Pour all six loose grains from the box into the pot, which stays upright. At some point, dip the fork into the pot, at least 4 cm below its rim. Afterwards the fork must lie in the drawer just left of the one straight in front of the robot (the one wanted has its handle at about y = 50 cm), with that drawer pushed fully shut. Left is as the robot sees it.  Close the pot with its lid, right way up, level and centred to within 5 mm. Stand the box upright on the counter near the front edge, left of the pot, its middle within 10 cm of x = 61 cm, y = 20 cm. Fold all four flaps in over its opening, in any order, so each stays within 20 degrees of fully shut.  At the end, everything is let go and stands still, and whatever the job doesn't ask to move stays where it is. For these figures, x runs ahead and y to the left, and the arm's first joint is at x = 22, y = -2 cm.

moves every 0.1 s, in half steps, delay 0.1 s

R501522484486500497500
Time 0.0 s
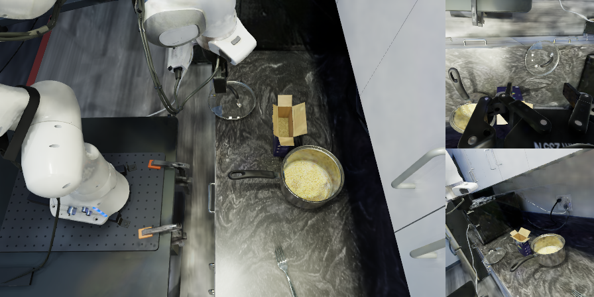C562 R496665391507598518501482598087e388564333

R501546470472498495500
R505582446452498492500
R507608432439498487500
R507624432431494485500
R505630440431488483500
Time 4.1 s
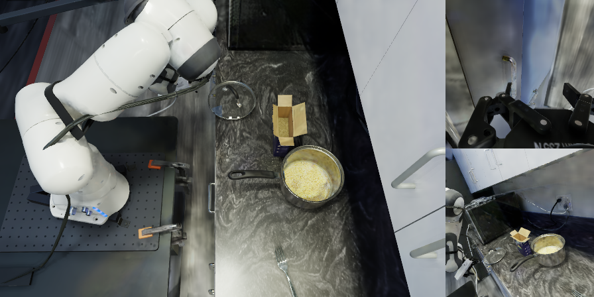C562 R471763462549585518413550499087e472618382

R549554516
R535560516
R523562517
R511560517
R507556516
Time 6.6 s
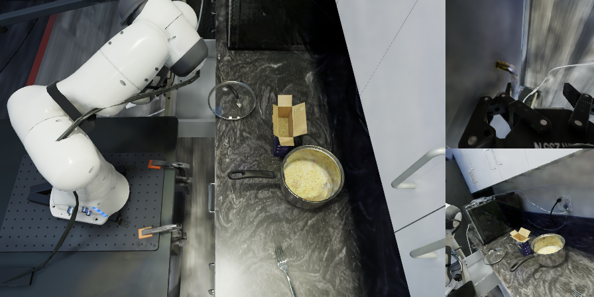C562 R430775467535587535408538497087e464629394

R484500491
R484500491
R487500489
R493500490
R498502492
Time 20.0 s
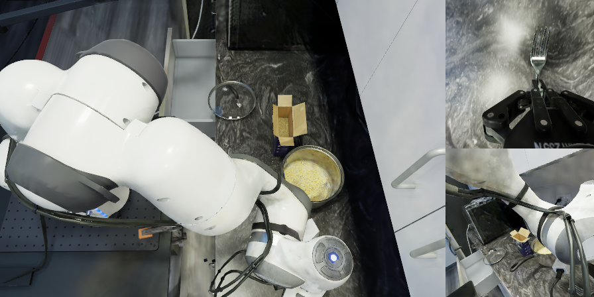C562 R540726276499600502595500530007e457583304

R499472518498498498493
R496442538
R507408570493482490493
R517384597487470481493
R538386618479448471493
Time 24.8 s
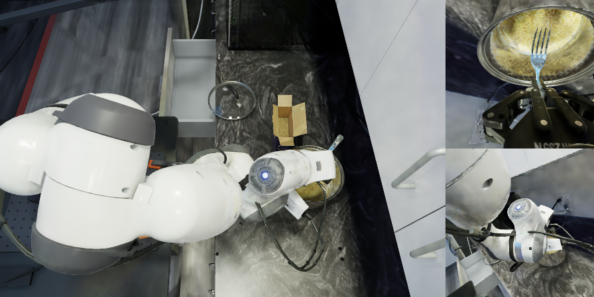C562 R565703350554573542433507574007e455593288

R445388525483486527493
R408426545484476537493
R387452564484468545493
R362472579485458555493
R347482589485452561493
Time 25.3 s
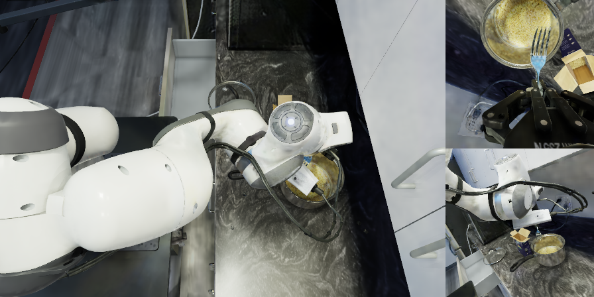C562 R555686354535587535427502568007e439587282

R339486592485450563493
R341482592485448565493
R343484596485448563493
R343484602483448563493
R346494608483450557493
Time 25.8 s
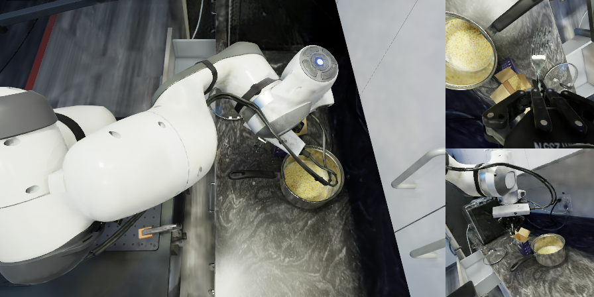C562 R526686370488596525415477548007e442586286

R350504613483450551493
R362522613484456539493
R370532616484460531493
R380546616485466519493
R388556619486472509493
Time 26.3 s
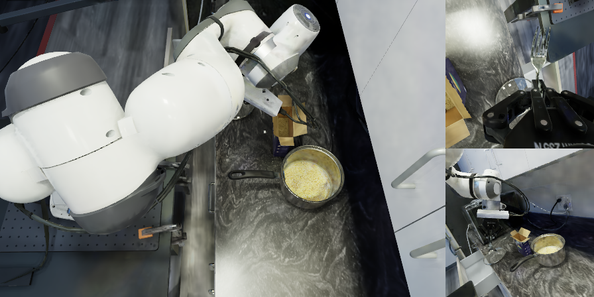C562 R500691392459591508413459529007e457586299

R400568623488478497493
R408582626493482488493
R420596622495486476493
R428604621498488468493
R434608619498490462493
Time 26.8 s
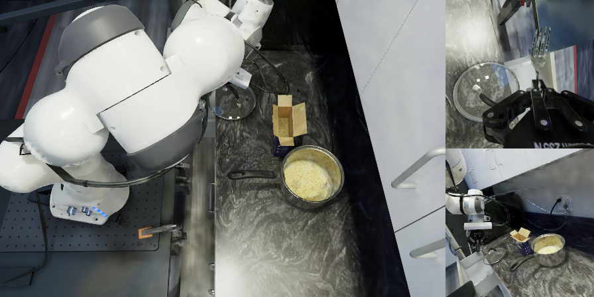C562 R481708419466594498408467520007e468587323

R438608617498490460493
R440608619498492458493
R442608619500492456493
R452612618500492460493
R460618616500494464493
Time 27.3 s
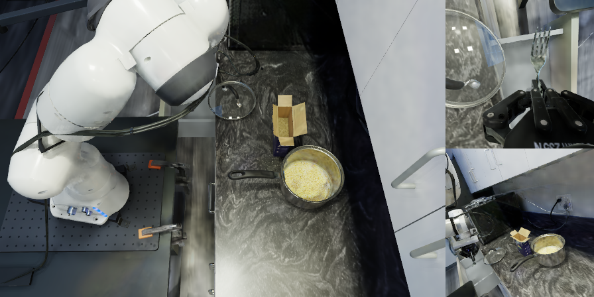C562 R470730441493600497401493516007e470592352

R471636607499496474493
R475658597499498484493
R484676581
R489686568
R491670552
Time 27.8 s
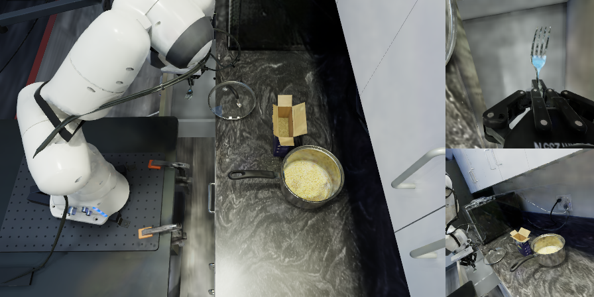C562 R466751456508600497401508514007e468603376

R492648542
R491614530
R491586524
R491554518
R489532513
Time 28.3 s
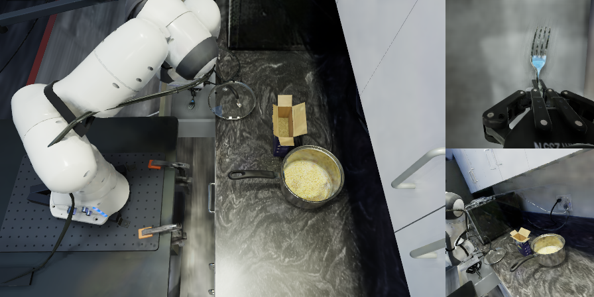C562 R467774461506600497401507515007e470622386

R488518509
R486512505
R486512503
R486512501
R490510500
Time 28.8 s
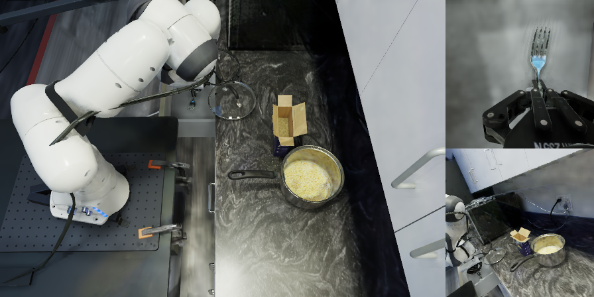C562 R466776463506600497401507514007e470625387

R494506500
hold
hold
hold
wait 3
R498498498500498500517
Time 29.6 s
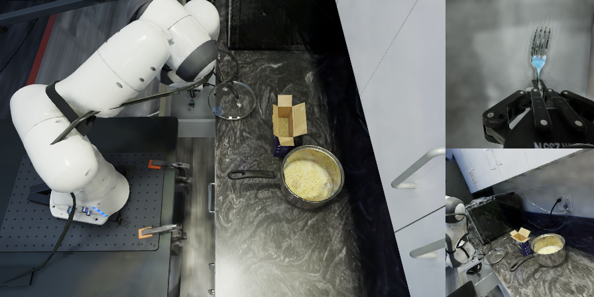C562 R465777463506600497401506514007e470626388

R500498498500498500517
R500498498500498500516
R500498496500498500508
hold
hold
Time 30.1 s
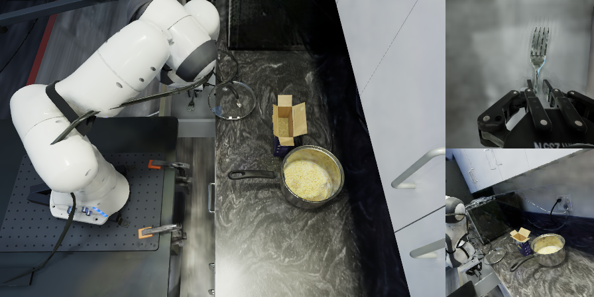C562 R465777463506600497401506514024e470626388

hold
hold
hold
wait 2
R498464496
R498432496502498500500
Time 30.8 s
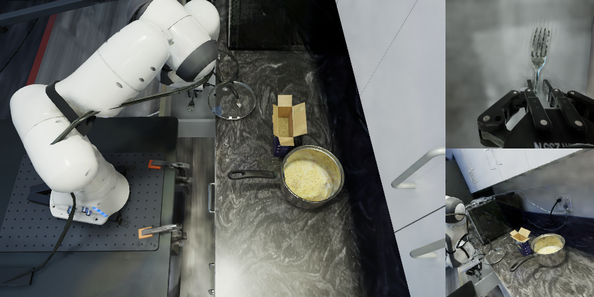C562 R465777463506600497401506514024e470624387

R494380492510488502487
R491338486518478503487
R483324475520474503482
R480328461520472503491
R458362456518472503489
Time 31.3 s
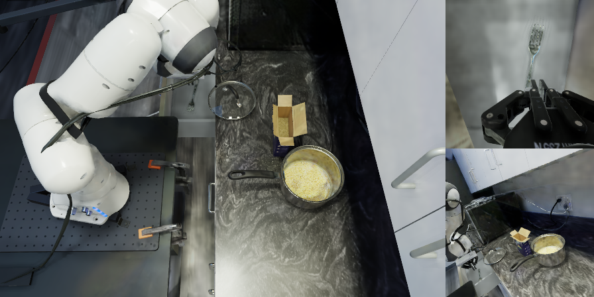C562 R464756465504600508400504504007e469610380

R436396459518472503500
R400438461520470503500
R371464468524468503500
R361482471524470503500
R365490475522472501500
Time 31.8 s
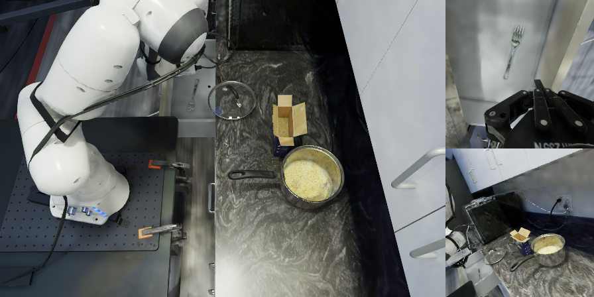C562 R446741458497597524402501482000e464595373

R399506485518478501500
R430518495516484499500
R468542504516488499500
R491564516516490501500
R515560527516510501500
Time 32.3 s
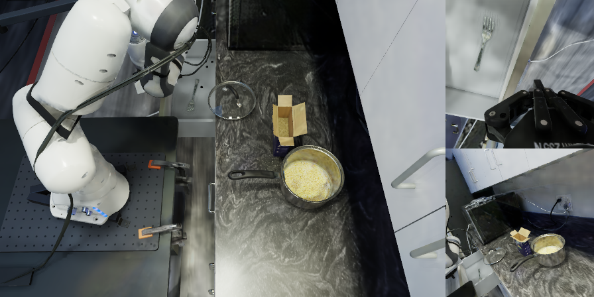C562 R431743452493595531405504468000e461595376

R532546536516528499500
R552528541520550495500
R568512541525566489500
R582504540527580485500
R598500535529590481500
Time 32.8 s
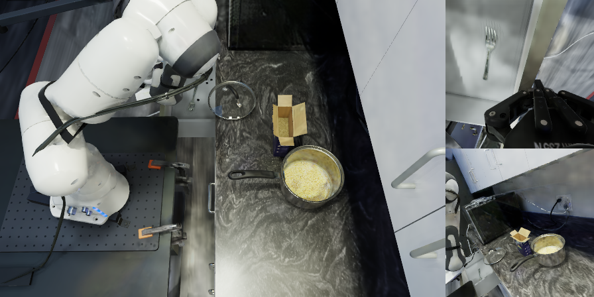C562 R437751453506592539401510492000e472606372

R615498532531598478500
R625496528531600476500
R629494524531602476500
R629494522533600476500
R625494520533600478500
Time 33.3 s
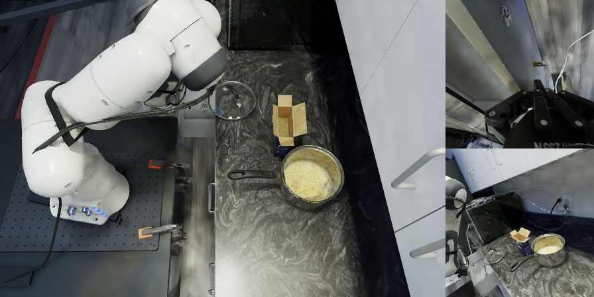C562 R452753455538584539412520544000e476611370

R621496520531602478500
R617498524531602478500
R615498526529602477500
R605500525527592479500
R595502523525584481500
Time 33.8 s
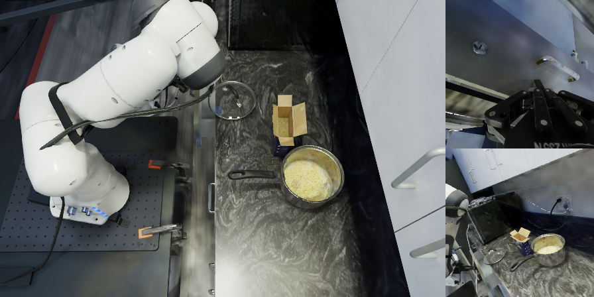C562 R470753454567572519455519587000e475617376

R585504522523568485500
R579504520519556487500
R575504518514540491500
R571502516510528493500
R569502513506520494500
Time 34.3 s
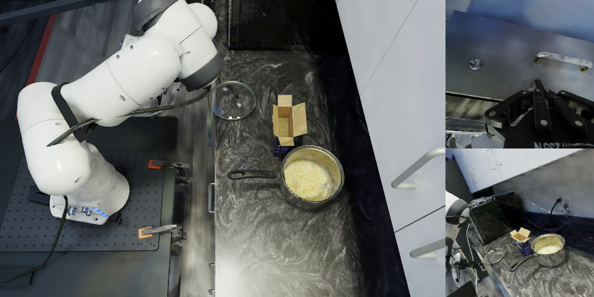C562 R481753455575566503486512598000e474624381

R566500511506516496500
R554500511506514496500
R542500510504512498500
R532500510504510498500
R525502511504508500500
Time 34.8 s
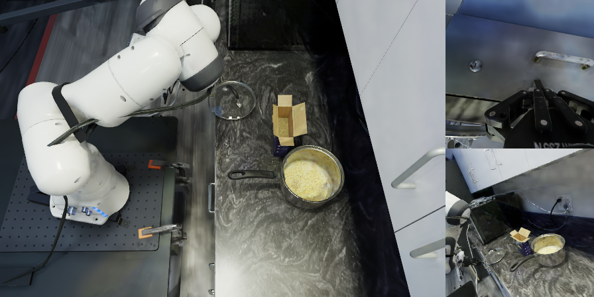C562 R487753455577564500491511599000e475625381

R523502511504508500500
R523502511504508500500
R521502511504508500500
R516500509504506500500
R508500506
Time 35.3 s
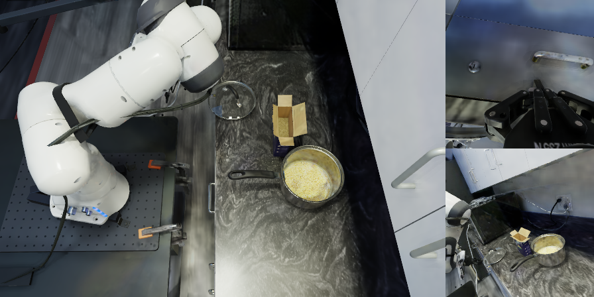C562 R489754456576565499493510599000e475625381

R508498502
R508496500
R508496498
R508496498
R508494498
R508494498
R508494498
R508494498
R508494498
R480476495500498498500
R450456494500498500500
R423424484501490510500
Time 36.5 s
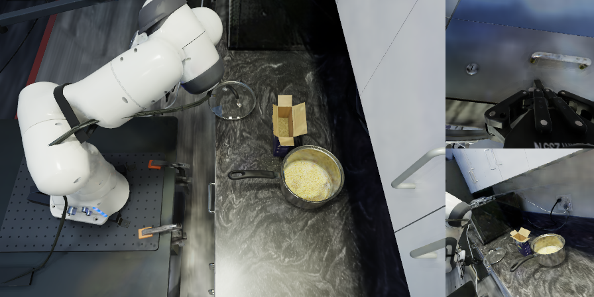C562 R489753457576565498494509599000e475625380

R397398473503480520500
R412386456503468530500
R437386439502460540500
R472390423504452548500
R490394409503446554500
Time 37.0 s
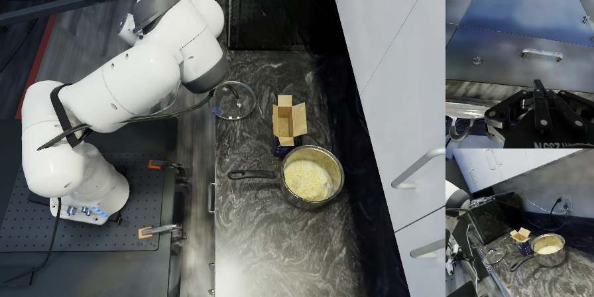C562 R478737458560579512480501598000e477611364

R497396404503444558500
R491400405503442558500
R482412419503446552500
R473426435502450546500
R469438446500452542500
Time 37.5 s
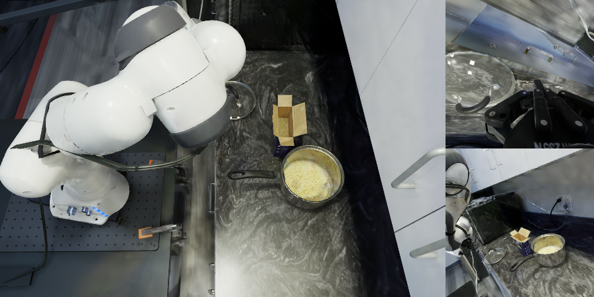C562 R485720446523593528457484589000e478598330

R468444454498452540500
R476448457496450540514
R484450455494450542505
R507456448486442545511
R529456447480434547500
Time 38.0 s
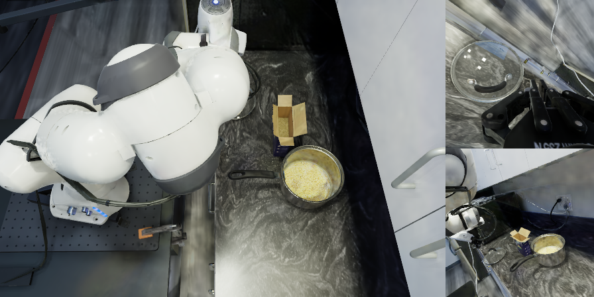C562 R489708436492596527441474577008e476599313

R557468449468428542519
R574480454460426536512
R592498461451426524524
R604514467443428513515
R614524470440430503528
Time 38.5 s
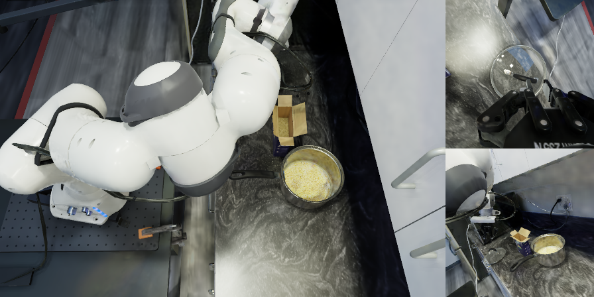C562 R507704421467594497421474555029e481608318

R624526468438432495520
R634524465436432489526
R638522461437434487517
R622518466444444489523
R603518473452452494517
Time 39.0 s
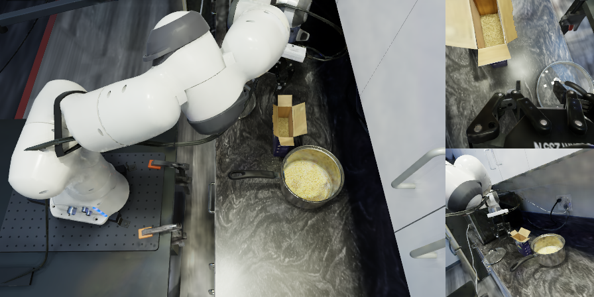C562 R534711412485584448402495521068e485614350

R571526474464466496511
R548534470472474499500
R522540469482484499500
R504542466488490499500
R497526480492492500500
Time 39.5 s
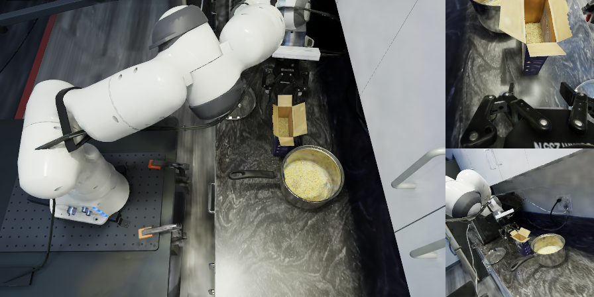C562 R544717406494576435400499509079e484621361

R494514494494492500500
R492504504496492500500
R492500508498490498500
R492500508498490498500
R492500508498492498500
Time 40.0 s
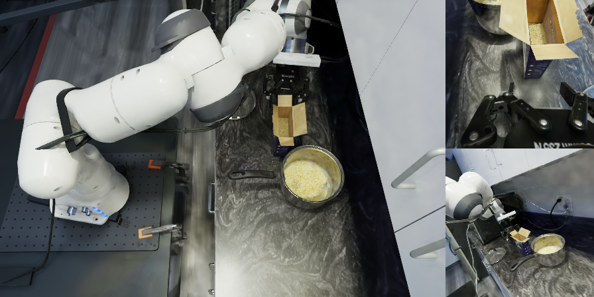C562 R545720403493575434400499509079e485622360

R492498506496492498500
R494494506496494498500
R498492502
R500492498
R502492494
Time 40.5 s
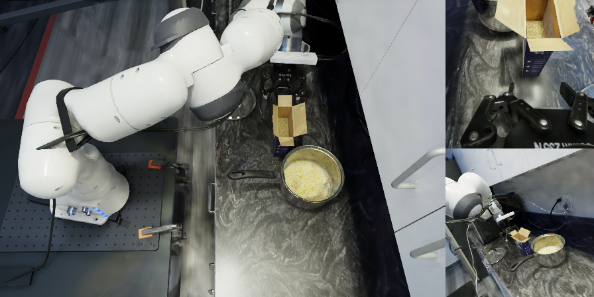C562 R543720405496574433400499505079e484622361

R502496494
R500500496
hold
hold
hold
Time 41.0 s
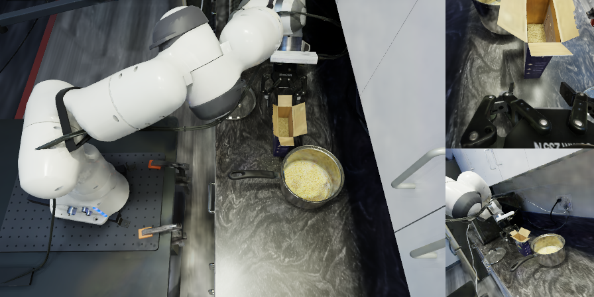C562 R544720404497573432400500505079e484621361

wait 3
R499506488492502502500
R497508474480502501500
R494512456468502502500
R495514448458502504500
R497516446460502504500
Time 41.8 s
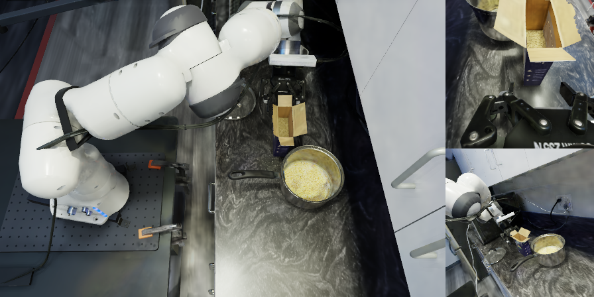C562 R543721399497567426400501505079e484622363

R499518444466502504500
R500518452474502503500
R502512458482504503500
R503508470488504503500
R503504480492502504500
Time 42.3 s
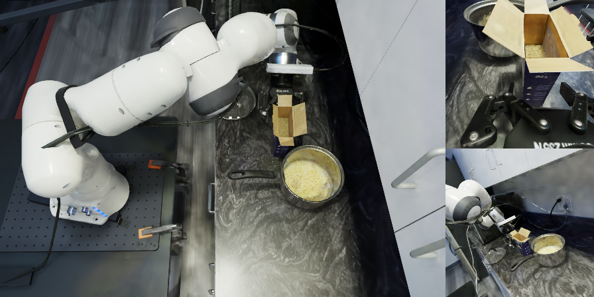C562 R542723389496553415400501505079e483626367

R502502490494502504500
R500502494494502504500
R500502496496502502460
R500504496496502502460
R500504498496500502460
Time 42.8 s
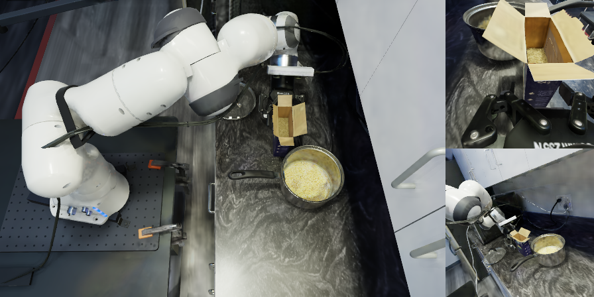C562 R542723388496552414400501505072e483627367

R500504498496500502460
R500504500498502502460
R500506502498502502460
R500504504500502502460
R500504504500500502460
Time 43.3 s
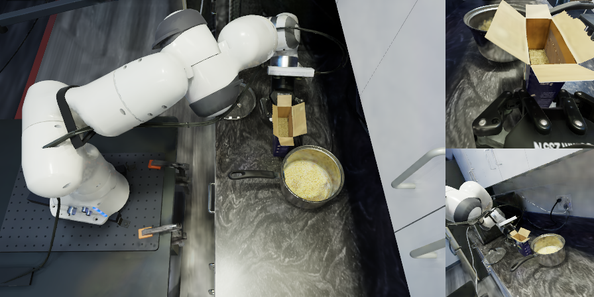C562 R542723387496550413400500505040e483628367

R500504504502500502460
R500504504
R500504504
R500504504
R500504504
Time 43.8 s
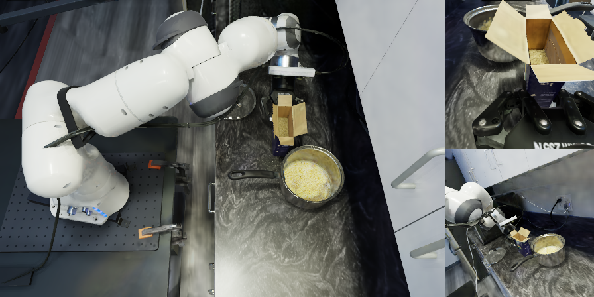C562 R542723387495550413400500506040e483628368

R500492504
R498480504
R498448502
R500414498
R500416492
R499426486
R495444482
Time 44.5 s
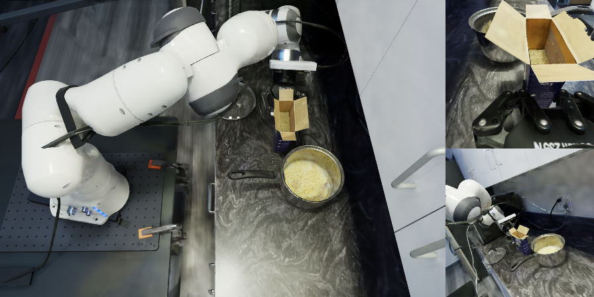C562 R543718390496552415400499505040e483626368

R491460480
R487468479494502500490
R487470479494502500490
R489472481
R493476486
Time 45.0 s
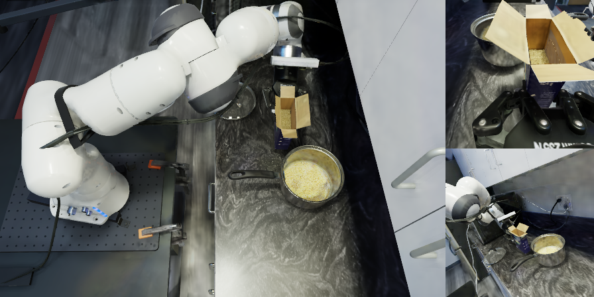C562 R543715389494551414400499506040e482624367

R497484490
R498494494
hold
R500506502
R500508504
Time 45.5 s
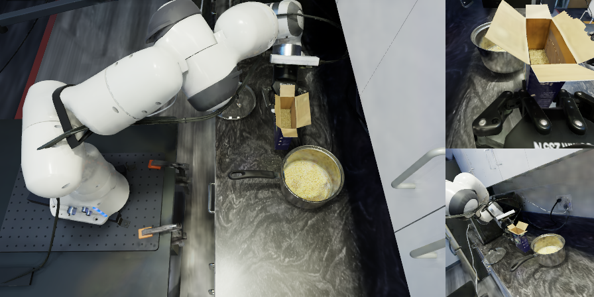C562 R542712387495550413400499505040e482621366

R502506504
R504506506
R504506506
R504506506
R504504504
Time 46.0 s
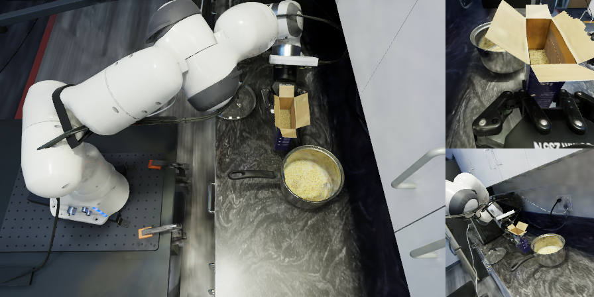C562 R542712387495550413400500506040e482621366

R502504504
R502502504
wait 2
R500498508506490496490
R497494512514482493490
R491482518525464485490
